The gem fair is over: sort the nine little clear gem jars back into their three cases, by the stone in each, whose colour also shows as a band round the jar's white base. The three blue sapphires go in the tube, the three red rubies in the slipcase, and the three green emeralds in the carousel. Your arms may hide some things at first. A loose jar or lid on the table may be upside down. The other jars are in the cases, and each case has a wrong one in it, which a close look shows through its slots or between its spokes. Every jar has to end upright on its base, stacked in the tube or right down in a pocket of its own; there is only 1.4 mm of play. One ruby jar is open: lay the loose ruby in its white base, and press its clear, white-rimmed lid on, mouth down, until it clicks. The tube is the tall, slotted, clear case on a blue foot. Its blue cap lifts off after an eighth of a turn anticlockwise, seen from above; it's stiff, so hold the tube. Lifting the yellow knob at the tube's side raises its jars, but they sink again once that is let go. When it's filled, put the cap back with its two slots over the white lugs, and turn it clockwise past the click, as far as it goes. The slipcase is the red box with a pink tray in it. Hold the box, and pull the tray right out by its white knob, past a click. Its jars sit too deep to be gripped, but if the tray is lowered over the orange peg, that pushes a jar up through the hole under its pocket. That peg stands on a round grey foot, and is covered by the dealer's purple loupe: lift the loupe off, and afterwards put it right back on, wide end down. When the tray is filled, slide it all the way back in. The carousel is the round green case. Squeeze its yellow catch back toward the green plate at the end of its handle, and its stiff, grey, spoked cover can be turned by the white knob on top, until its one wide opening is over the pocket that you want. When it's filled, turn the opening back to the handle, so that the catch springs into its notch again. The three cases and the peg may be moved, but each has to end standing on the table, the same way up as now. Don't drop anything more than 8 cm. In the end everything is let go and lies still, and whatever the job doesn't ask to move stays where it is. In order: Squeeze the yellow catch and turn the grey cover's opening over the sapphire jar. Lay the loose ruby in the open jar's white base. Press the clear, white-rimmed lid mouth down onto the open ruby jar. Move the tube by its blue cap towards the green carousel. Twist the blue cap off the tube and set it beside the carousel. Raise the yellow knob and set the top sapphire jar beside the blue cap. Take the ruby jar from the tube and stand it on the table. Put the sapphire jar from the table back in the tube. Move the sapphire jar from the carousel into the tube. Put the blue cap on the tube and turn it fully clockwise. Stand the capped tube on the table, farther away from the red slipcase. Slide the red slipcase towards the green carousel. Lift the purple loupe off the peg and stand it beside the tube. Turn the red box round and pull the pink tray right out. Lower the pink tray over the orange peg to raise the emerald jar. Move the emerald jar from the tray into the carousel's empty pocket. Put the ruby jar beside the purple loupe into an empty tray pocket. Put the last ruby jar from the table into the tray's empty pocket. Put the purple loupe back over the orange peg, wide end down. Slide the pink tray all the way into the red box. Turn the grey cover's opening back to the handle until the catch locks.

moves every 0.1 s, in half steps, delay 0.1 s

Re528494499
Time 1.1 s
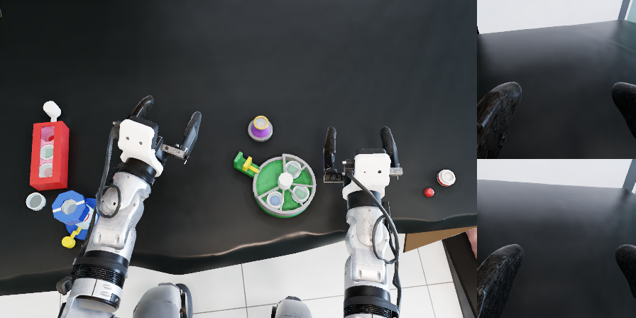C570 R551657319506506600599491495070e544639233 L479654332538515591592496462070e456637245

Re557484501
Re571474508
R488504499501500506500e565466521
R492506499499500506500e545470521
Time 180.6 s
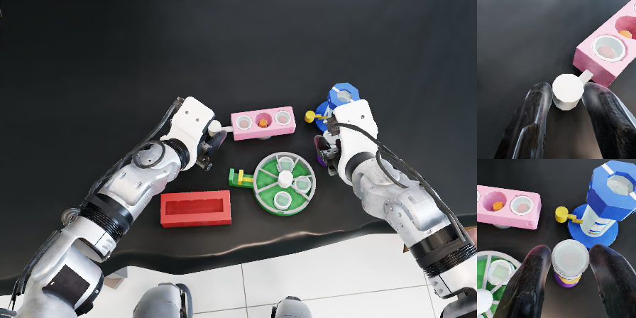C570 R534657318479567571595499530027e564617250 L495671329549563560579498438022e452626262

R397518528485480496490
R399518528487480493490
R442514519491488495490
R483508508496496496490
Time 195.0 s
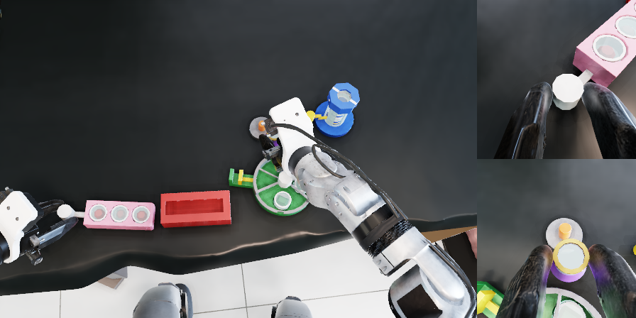C570 R518662321468563571591500541025e555621256 L435670292553568551567504426022e422613232

hold
R492502517
R484504534
R485508542500502502490
R492512535
R495512529
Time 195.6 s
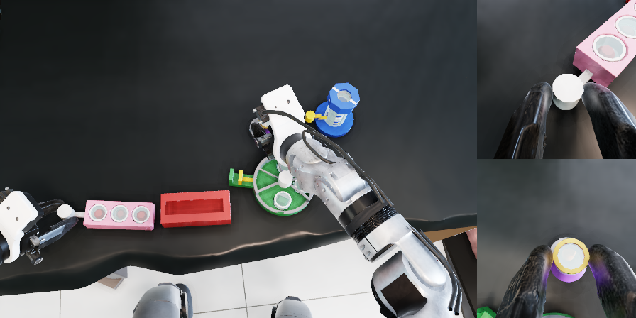C570 R514662328467562571591501541025e550620259 L435670292553568551567504426022e422613232

R500518516
R503522506
R504520500
R500520498
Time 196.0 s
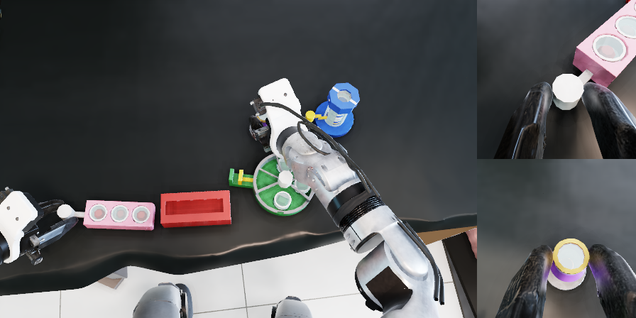C570 R514664330468562572591501540025e547620261 L435670292553568552567504426022e422613232

R500522496
R500524496
R502524496
R501520494
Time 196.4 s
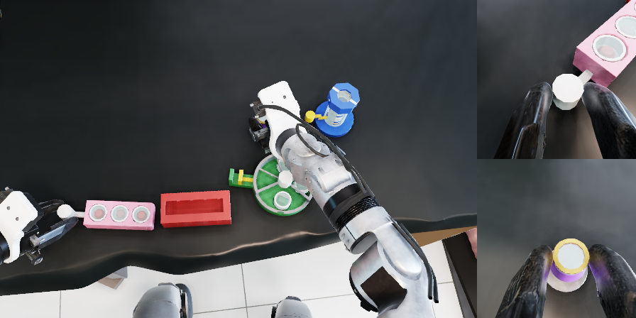C570 R513666330468562572591501540025e545621261 L435670292553568552567504426022e422613232

R501514494
R499510494
R499510494
R499510494
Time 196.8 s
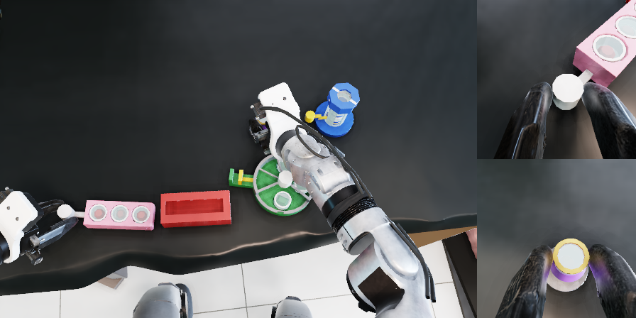C570 R514667330468561572592501540025e545621261 L435670292553568552567504426022e422613232

R499508494
R500506496
R500504498
hold
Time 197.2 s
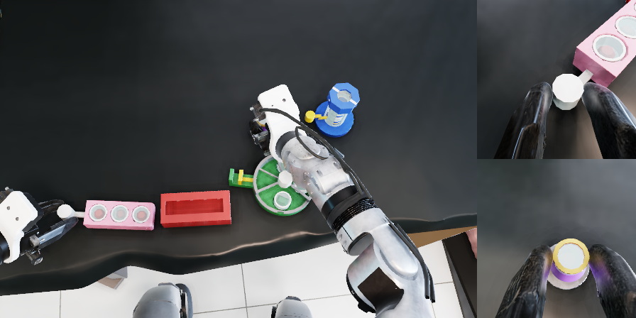C570 R514668330468562571591501541025e545621261 L435670292553568552567504426022e422613232

hold
hold
hold
R500500500500500500517
R500500500500500500517
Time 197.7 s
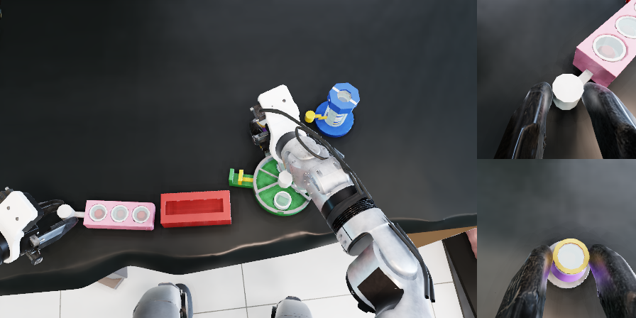C570 R514668330468562571591501541028e544621261 L435670292553568552567504426022e422613232

R500500500500500500514
hold
hold
hold
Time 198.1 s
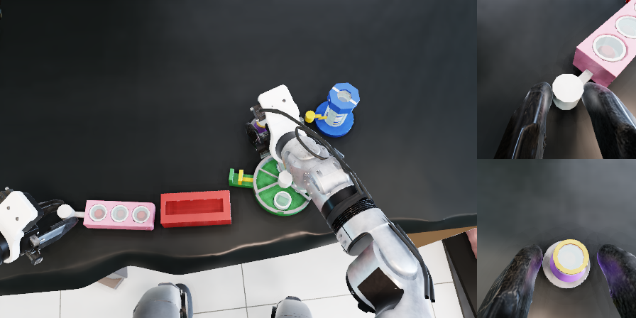C570 R514668330468562571591501541041e546621261 L435670292553568552567504426022e422613232

hold
R502474496
R503448490
R473456461505476505528
R444480434509452509528
R430494422511438509515
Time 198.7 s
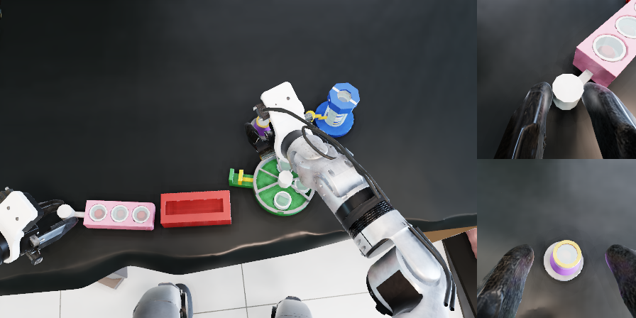C570 R513663324459561568586500551067e551620259 L435670292553568552567504426022e422613232

R427492424513432507500
R429494426511432505500
R437498427506432503500
R441500426504432500500
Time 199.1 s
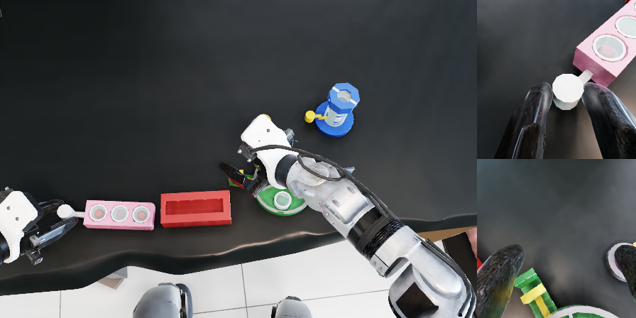C570 R501662311433555549558499581069e555621256 L435670292553568552567504426022e422613232

R445500428502432498500
R450500431502434496500
R452502433499436494500
R454502435497436490500
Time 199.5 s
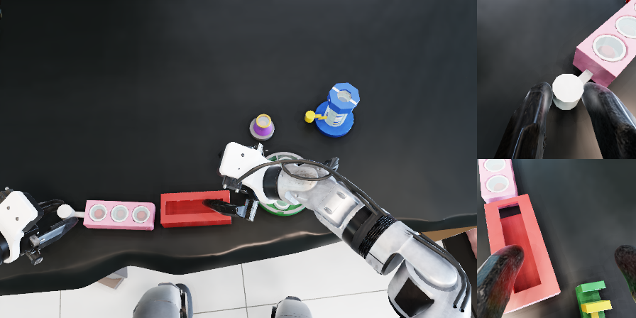C570 R493662300420556522525498597069e554619258 L435670292553568552567504426022e422613232

R456502435495436489500
R475502459495460493500
R494504483498484496500
hold
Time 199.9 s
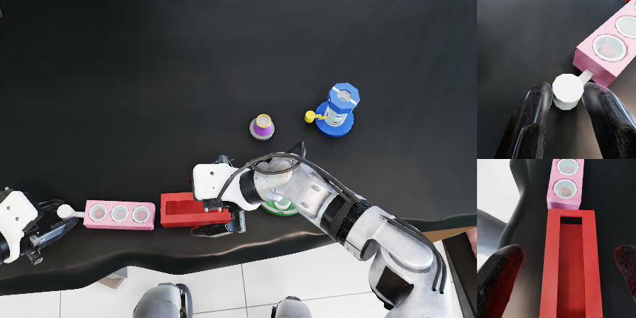C570 R487663290421561493491500600069e549618262 L435670292553568552567504426022e422613232

R500496502
R500496504
R498496504
R498496504
R498496504
R498496502
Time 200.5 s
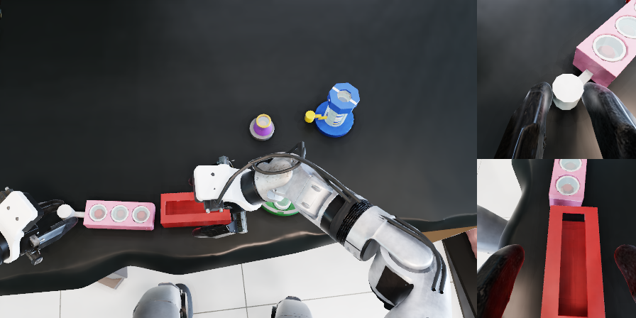C570 R487663290421561493491500600069e549618262 L435670292553568552567504426022e422613232

hold
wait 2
R496510504500506500500
R495520507498510500500
R497530506498508500500
